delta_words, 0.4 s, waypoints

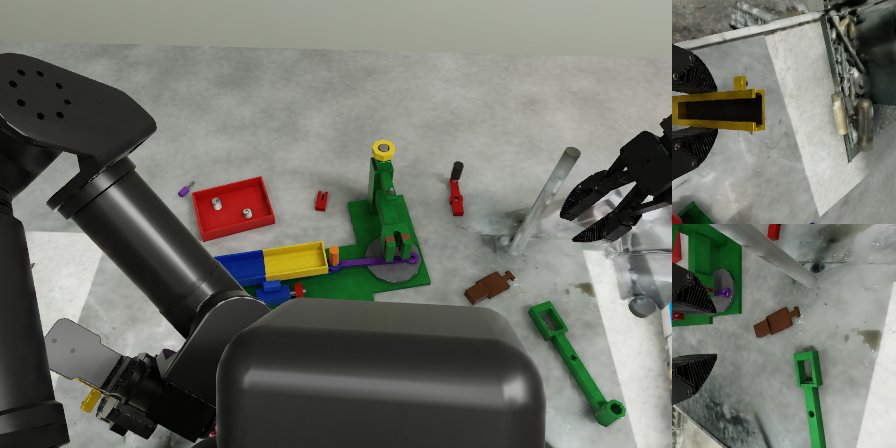R 347 622 448, -49 87 -7, 17 1 -99, 35. L -291 717 242, -53 79 31, 41 -9 91, 30. Camera 833, 0 81 59, 100 0 0

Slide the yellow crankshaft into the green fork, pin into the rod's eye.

R right 0 open 1 L right 95 up 7 away 43 tipaway 14 ccw 17 tipright 16 close 12
